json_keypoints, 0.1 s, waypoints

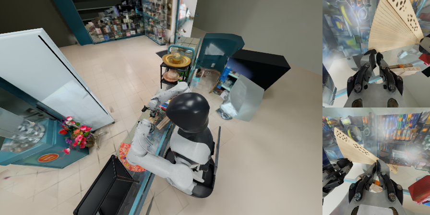R 439 -198 37, 11 18 -98, 1 -98 -18, 0. L 403 -79 11, 7 -35 -94, -1 -94 35, 0. Camera 84 307 1041, 25 -54 -80, -91 -41 -1
{"right": {"points": [425.6, -218.8, 154.4, 439.0, -187.7, 38.8, 439.1, -207.4, 35.3]}, "left": {"points": [395.1, -37.6, 123.0, 403.1, -88.5, 14.1, 403.4, -69.7, 7.2]}}

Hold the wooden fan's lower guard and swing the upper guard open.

{"right": {"points": [425.4, -219.1, 149.1, 439.0, -188.4, 33.5, 439.1, -208.1, 30.0]}, "left": {"points": [395.5, -37.7, 121.4, 402.5, -88.1, 12.3, 402.8, -69.3, 5.4]}}
